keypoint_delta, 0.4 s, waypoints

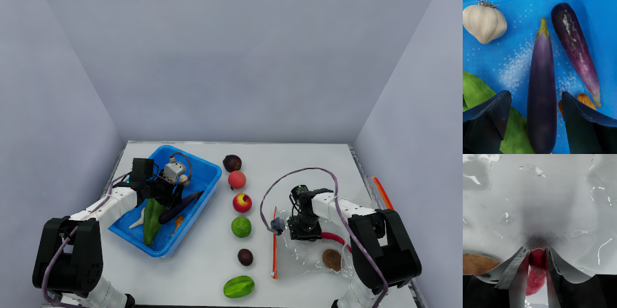R 274 847 350, 2 100 -2, -5 3 100, 18. L -221 775 477, 48 71 51, 74 -1 -67, 59. Camera 864, -1 75 66, 100 1 0

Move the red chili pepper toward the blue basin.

R496493505495501521497499486 L500500500504500497497500503
